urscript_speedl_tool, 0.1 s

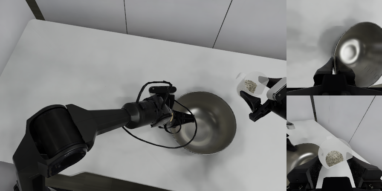R 321 654 338, -50 43 75, 79 -12 60, 67. L 88 772 276, 25 94 21, 97 -23 -10, 5. Camera 853, 0 90 43, 100 0 0

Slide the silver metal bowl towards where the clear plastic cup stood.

speedl(in_tool([0.039, -0.035, 0.045, 0.14, 0.04, -0.19]), a=5) # right
rq_move(187) # right
speedl(in_tool([0.019, -0.017, -0.043, 0.02, 0.04, -0.10]), a=5) # left
rq_move(254) # left
